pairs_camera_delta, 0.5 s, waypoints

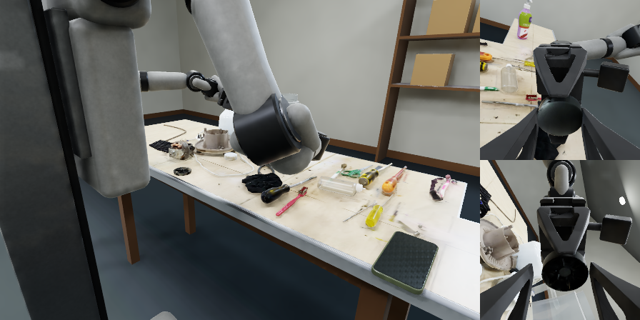R 36 -145 805, -54 -44 72, 37 -89 -27, 56. L 28 -155 813, 55 44 -71, -74 -13 -66, 40. Camera 337, 0 -94 -34

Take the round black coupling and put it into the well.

R: position x=+11 y=+10 z=-17 rotation rx=+0.1 ry=+0.0 rz=+0.1 grip=+1 | L: position x=-10 y=-5 z=+14 rotation rx=+1.4 ry=+0.2 rz=+0.6 grip=-10
